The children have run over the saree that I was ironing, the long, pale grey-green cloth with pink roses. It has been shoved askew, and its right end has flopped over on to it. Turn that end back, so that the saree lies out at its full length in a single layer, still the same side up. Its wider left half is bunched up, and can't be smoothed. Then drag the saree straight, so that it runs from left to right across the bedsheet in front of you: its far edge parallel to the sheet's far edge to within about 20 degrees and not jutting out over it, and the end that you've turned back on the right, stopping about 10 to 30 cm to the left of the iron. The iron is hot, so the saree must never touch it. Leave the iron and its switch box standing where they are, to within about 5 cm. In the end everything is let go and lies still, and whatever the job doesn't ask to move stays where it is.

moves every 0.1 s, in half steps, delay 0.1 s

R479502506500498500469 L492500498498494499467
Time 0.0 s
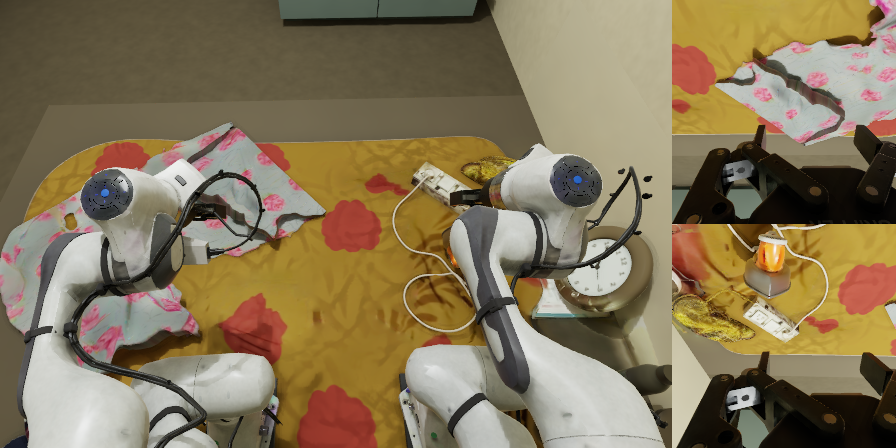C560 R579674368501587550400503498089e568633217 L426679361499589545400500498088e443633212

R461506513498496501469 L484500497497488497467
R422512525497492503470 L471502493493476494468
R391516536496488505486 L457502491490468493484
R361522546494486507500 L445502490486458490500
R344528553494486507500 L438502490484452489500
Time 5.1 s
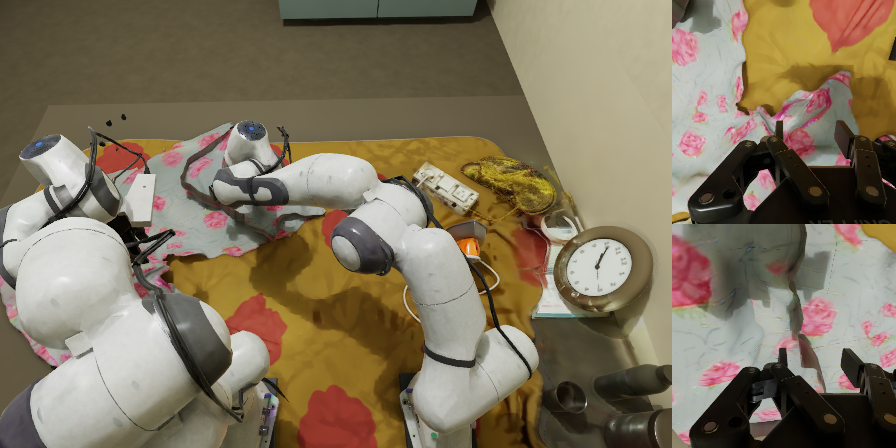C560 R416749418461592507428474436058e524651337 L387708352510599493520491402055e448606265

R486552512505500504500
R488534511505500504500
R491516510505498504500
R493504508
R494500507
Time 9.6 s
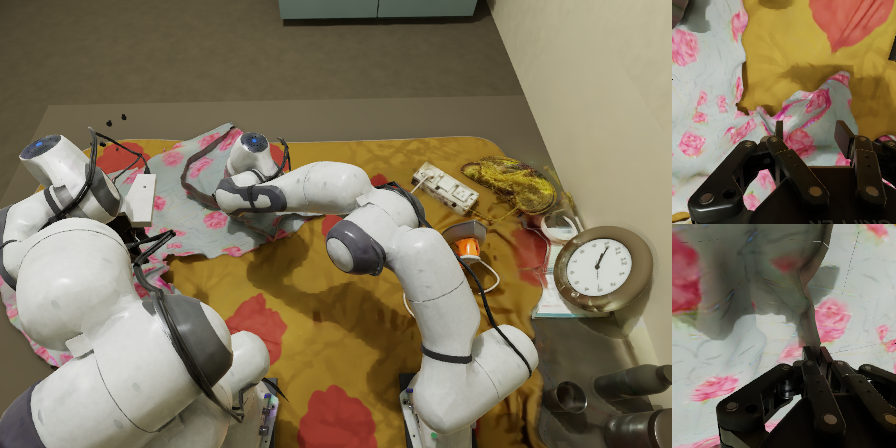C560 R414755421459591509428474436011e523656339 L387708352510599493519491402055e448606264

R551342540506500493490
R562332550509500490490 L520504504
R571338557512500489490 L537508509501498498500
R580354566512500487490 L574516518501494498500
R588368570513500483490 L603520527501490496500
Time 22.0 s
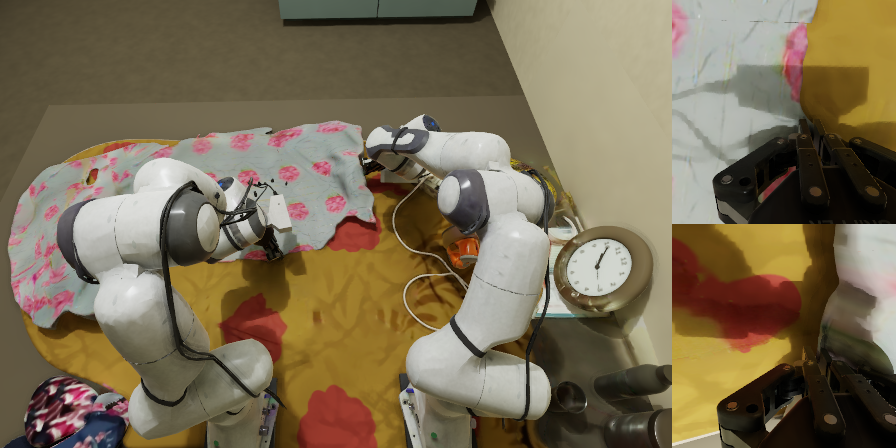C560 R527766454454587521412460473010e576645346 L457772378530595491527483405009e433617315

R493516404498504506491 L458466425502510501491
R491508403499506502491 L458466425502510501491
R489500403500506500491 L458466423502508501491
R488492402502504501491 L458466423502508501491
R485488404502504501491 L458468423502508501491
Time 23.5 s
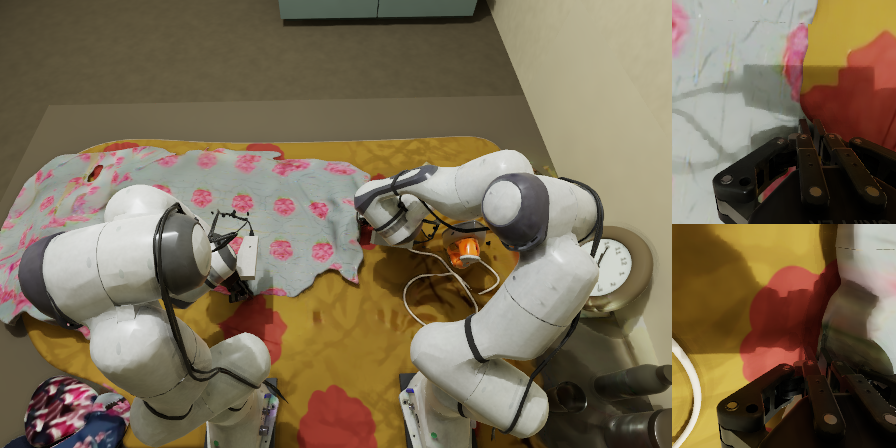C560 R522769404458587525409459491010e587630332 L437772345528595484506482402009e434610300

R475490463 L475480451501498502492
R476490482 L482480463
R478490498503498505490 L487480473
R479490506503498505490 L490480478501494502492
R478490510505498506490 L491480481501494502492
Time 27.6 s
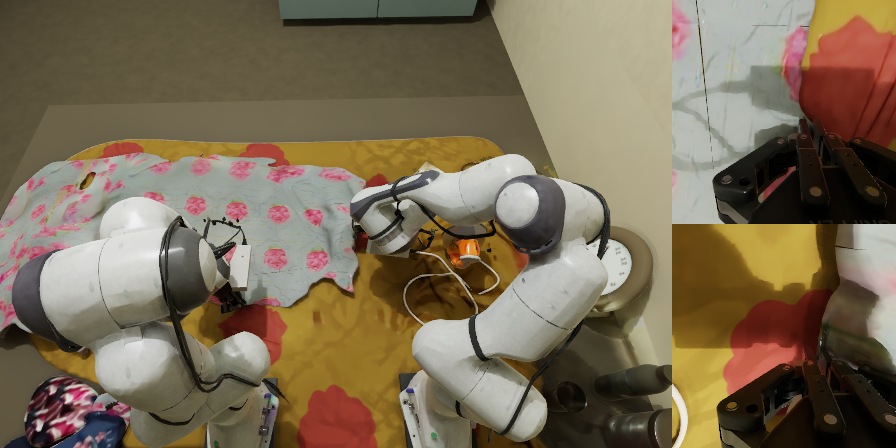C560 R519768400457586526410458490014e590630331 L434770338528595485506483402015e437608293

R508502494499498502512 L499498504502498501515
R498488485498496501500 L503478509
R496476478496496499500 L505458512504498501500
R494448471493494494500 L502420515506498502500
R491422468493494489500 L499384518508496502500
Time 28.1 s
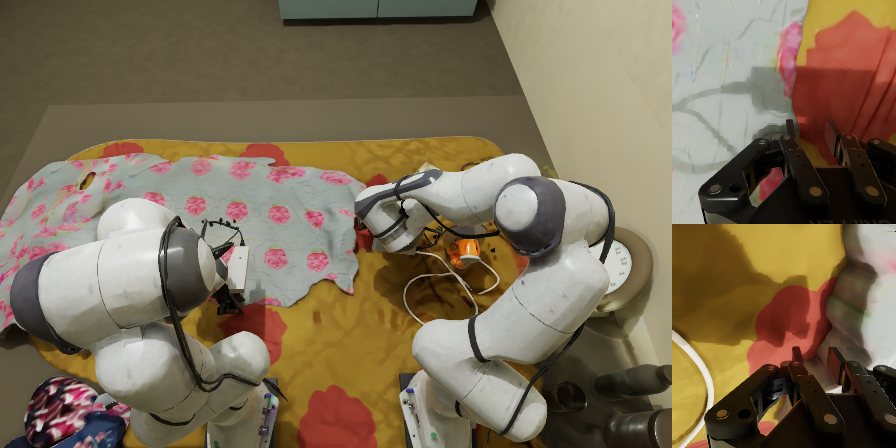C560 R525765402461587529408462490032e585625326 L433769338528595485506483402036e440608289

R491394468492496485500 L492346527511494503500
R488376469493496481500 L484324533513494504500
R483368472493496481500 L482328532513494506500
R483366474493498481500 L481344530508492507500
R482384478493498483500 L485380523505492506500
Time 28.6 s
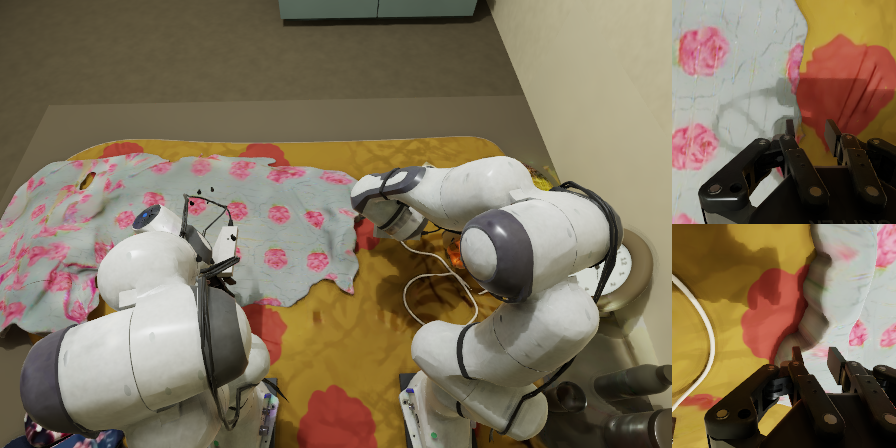C560 R525746401467591526406469489032e568612307 L430746343529595492506490401036e452606270

R483402480493498488500 L490410518501494504500
R479432485494496492500 L497444511499494504500
R476452491494496498500 L502466507498494501500
R475476494493496502500 L506478502496494501500
R472494496492496506500 L506482500496496501500
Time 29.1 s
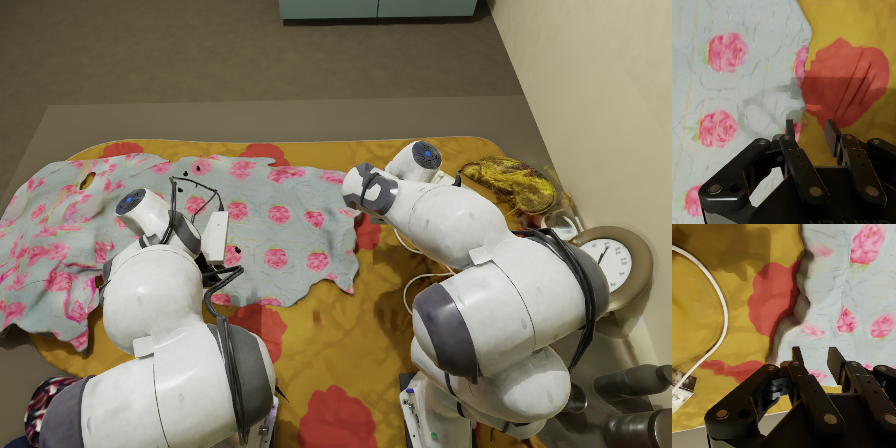C560 R526728400477594527403479490032e551607285 L428735346527596496507493400036e459608260

R470504497492496506500 L506482500496496501500
R470508497491496508500 L506482502496496501500
R468508497493494508500 L506482502
R468508497493494508500 L503484503
R469506499493494508500 L504490501
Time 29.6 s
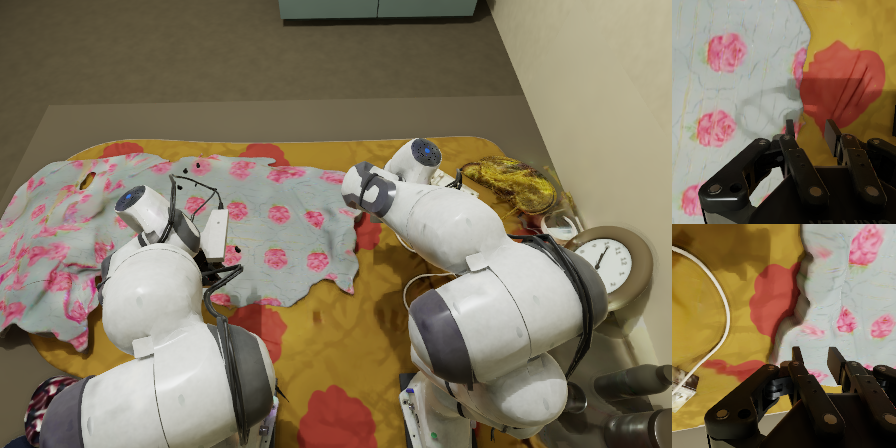C560 R526727399477594526403479490032e550607283 L428733346527596494509491401036e459608260

R474506503496496507500 L502496499
R482506505496498505500
R490506505
R497506503 L502504499
L502504499
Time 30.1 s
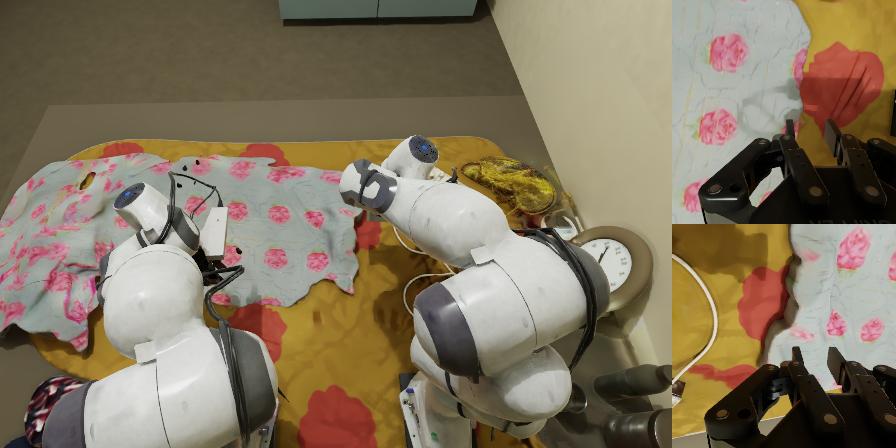C560 R522728399474594522404476488032e552607285 L428732346527596494509492401036e460609259

R504500501 L502504499
R506498502 L502504499
R506496502 L501504498
R506496502
R504498501
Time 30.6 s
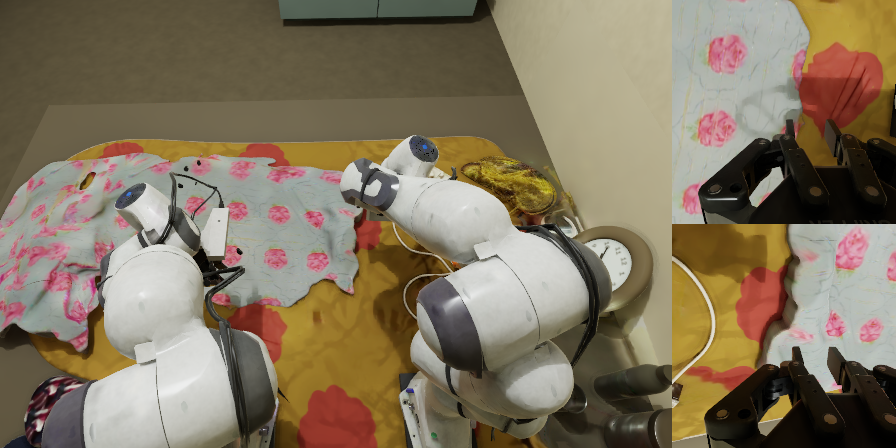C560 R522728399473594522404475489032e552607287 L429732346527596494509491401036e460609259

R504498499
R502498499
R503498497
R503498497
R503498497
R503498497
R503498497
R503500497
R503500497
R501502496
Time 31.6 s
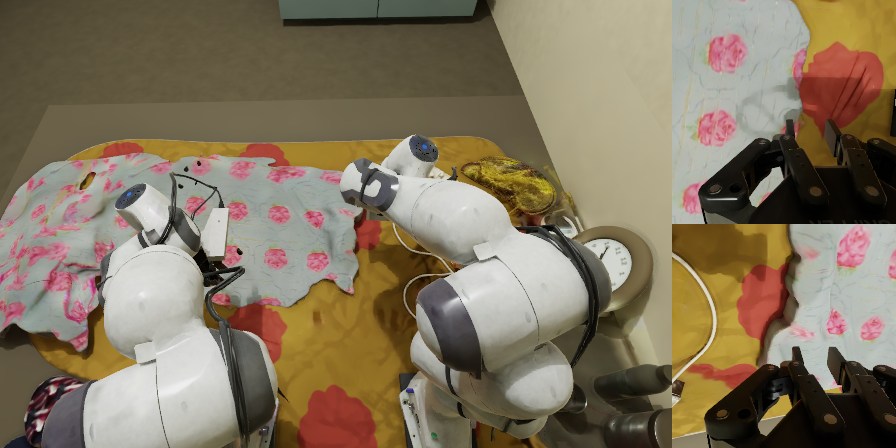C560 R522728400474594523404476489032e552607286 L429732346527596494509491401036e460609259

R501502496
R501502496
hold
hold
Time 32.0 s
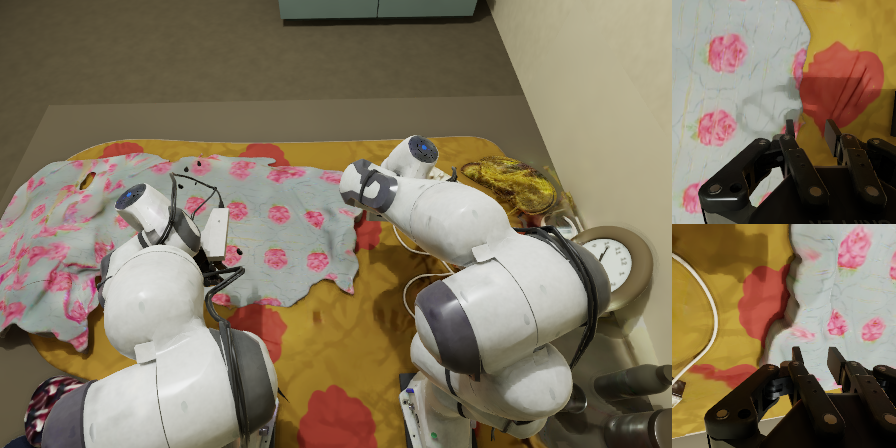C560 R522728399474594523403476489032e552607286 L429732346527596494509491401036e460609259

done
